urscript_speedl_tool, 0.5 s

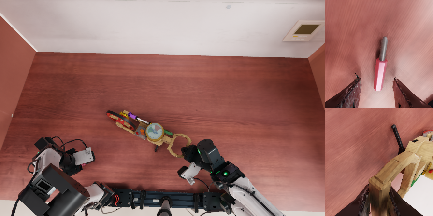R 91 840 144, -51 74 43, -67 -66 33, 18. L -387 912 92, 1 100 -3, 40 -3 -91, 38. Camera 934, -1 93 38, 100 1 0

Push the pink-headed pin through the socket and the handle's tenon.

speedl(in_tool([0.000, 0.000, 0.000, 0.00, 0.00, 0.00]), a=5) # right
rq_move(255) # right
speedl(in_tool([0.003, 0.000, 0.011, 0.01, 0.01, 0.00]), a=5) # left
rq_move(153) # left
